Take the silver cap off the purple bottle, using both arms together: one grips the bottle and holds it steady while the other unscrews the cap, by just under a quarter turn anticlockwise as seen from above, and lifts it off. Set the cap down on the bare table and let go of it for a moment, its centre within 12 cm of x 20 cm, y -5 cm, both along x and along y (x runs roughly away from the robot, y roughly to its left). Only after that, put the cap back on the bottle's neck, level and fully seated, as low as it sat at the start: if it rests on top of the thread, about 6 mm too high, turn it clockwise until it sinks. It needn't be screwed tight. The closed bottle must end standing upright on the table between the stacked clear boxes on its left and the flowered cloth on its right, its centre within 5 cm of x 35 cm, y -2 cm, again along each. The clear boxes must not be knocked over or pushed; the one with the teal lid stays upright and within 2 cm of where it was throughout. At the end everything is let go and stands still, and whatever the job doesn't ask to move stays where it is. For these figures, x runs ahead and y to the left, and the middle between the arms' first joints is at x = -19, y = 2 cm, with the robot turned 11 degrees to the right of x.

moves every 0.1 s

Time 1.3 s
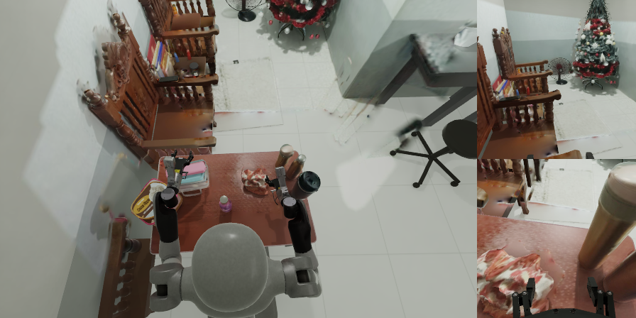C566 R542783353487558581598497518070e572774230 L424744373509523597600502490069e413774243

R491498497498498500500 L510503493501501500500
R481496495497497500500 L519505487502502500500
R469488493496495500500 L528512475503505499500
R462485490494493499500e527488533 L531515467504506499500
R462480490495492497500 L530522459504507499500
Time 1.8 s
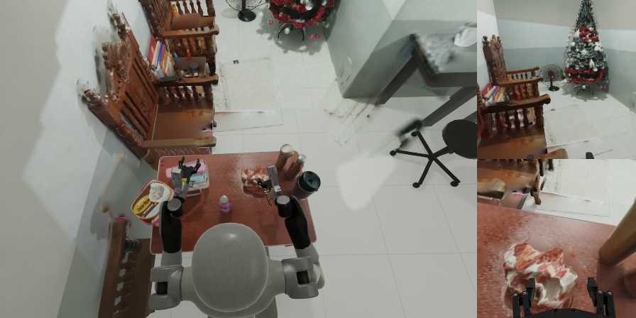C566 R529780349481565574597500526070e576772239 L435747362516515598599502484069e414775229

R460479487495491496500 L527524455504508498500
R458475486495491496500e517479551 L521529452503509499500
R459473486495491497500e503484550 L518529451503509499500
R460472485496491497500 L514530451502508499500
R460472485498492498500 L512531451502508499500
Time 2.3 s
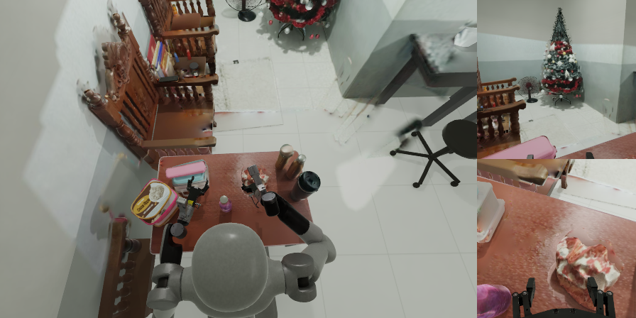C566 R506771339471574561592503540070e585758264 L446758337532505595595501468069e411768199

R471476487499493495495 L512532451502508499500
R471476486500493495495e510422555 L513534452501508499500
R467479483500493496500e495433546 L515536454501508499500
R466480481500492497500 L517536456501508499500
R465487478500492498500 L522536461499507499500
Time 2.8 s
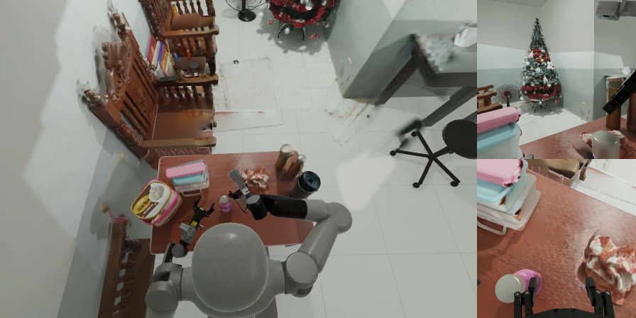C566 R488763328468579553586501551066e588726289 L454773314545499589589501455069e410755180

R467493476500493499500e477465526 L526535466499507499500
R473498477500494499500e479473519 L527528476499505499500
R478500481500495499500 L526523484498503499500
R484503485500496499500 L520514492
R489503489e490485507 L514510496
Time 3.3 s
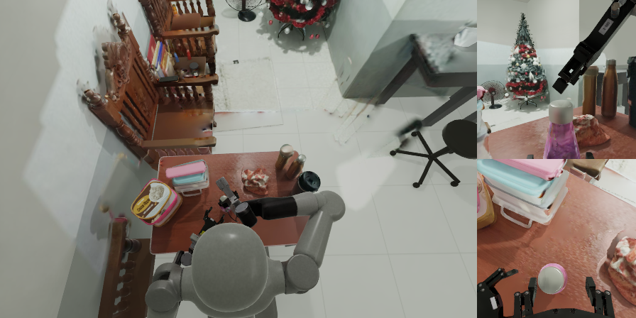C566 R476763318465580549582501558066e579717297 L466785304551500586586499449069e413754177

R495501494e495484504 L507504500
R499498499 L502501501
hold
hold
hold
R496509497 L504500507
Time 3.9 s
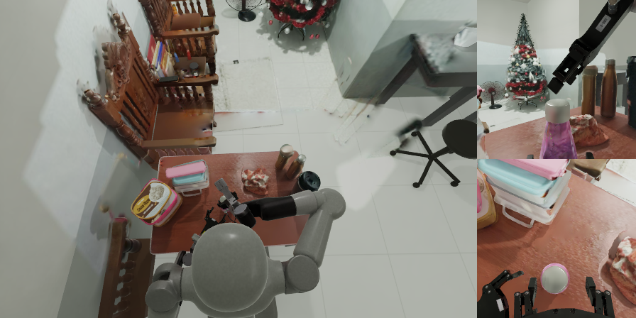C566 R476764318465579550581500558066e578714298 L467786305551500586586499449069e414755178

R493516495 L508500514
R494523498499499500494e493496504 L511498520
R495525503499500500494e495493503 L512498523
R499518507500501499494 L512497522
R498513504 L511498519
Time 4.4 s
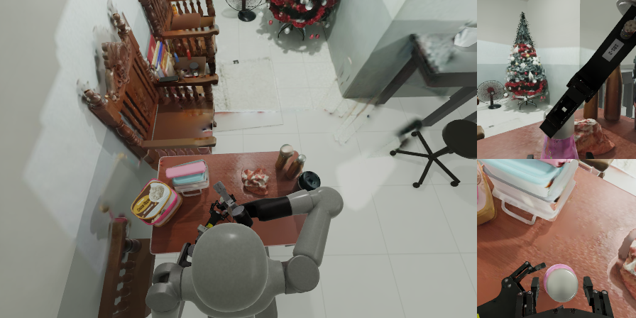C566 R473773318464580549581501559059e575713299 L473785314551500586586499449069e418762185

R499507502 L508499514
R500503500e497487502 L506499511
Re497482503 L503499506500501500460
R501498503 L501499502500501500460
L500500500500500500460
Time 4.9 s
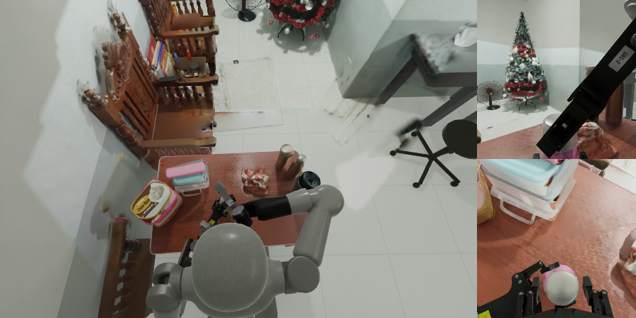C566 R473774318465580549581501558058e574710300 L475785318552500586586499448053e419765188

L500500499500500500460
L499500499500500501460
L499500500500500501460
hold
hold
hold
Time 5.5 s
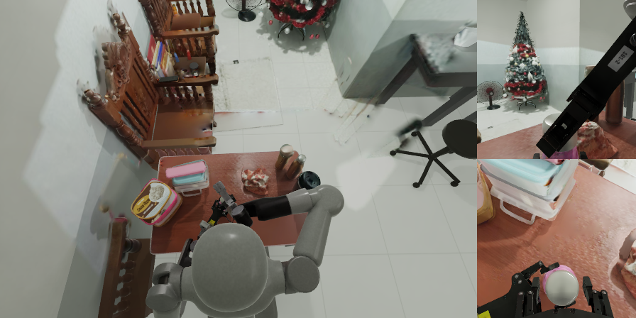C566 R473774318465580549581501558058e574710300 L475785318552500586586499448053e419765188

R500501500500500500460
R500502501500500500460 L500500500
R499501501500500500460
R500501501500500500460e497489502
R500501500500494500460e504486499
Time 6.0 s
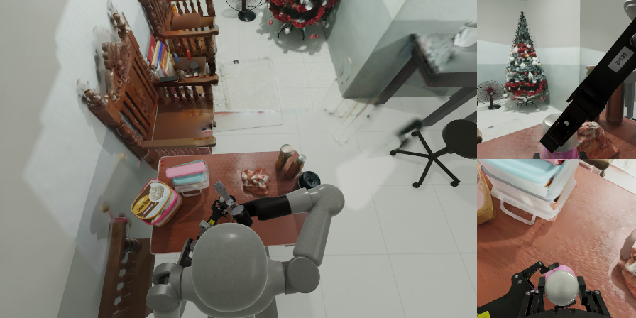C566 R472775318463580548580501560042e575708300 L475785318551500586586499449053e419765188

R500501500501489499460
R501501500500484499490
R501501499500480500490
R501501499500478500490
R501501499499477500490
